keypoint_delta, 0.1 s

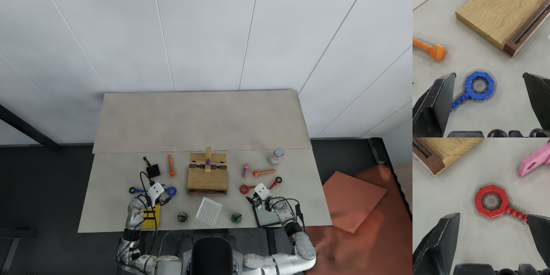R 225 1048 219, -50 70 51, 72 1 69, 61. L -171 1015 220, 60 63 49, 63 0 -77, 61. Camera 1104, 1 90 44, 100 -1 0

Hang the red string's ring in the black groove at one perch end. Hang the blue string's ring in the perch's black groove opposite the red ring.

R500500500497500497503500503 L490510499498509494491509500
